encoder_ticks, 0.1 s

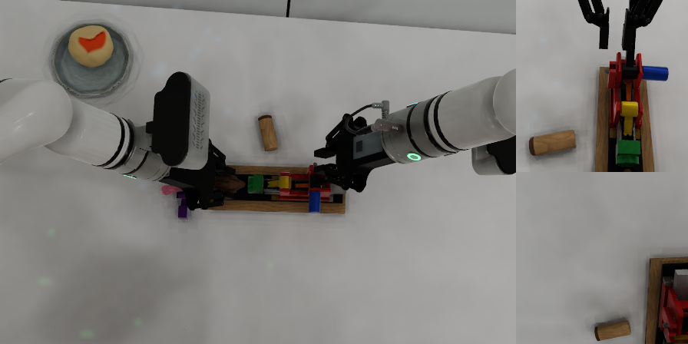R joints 64 79 22 70 118 -43 -64, 346 -53 105, -1 49 -87, -100 -1 0, 14. L joints -45 -91 -39 -59 -108 50 256, 326 72 37, 0 -50 -87, -100 -2 1, 26. Camera 159 19 910, 21 1 -98, 5 -100 0
2775,2946,2303,2845,3396,1559,1319,14,1538,1009,1600,1382,818,2614,4960,26

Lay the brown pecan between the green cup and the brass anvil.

2775,2946,2303,2845,3396,1559,1319,14,1539,1006,1600,1385,818,2613,4963,40
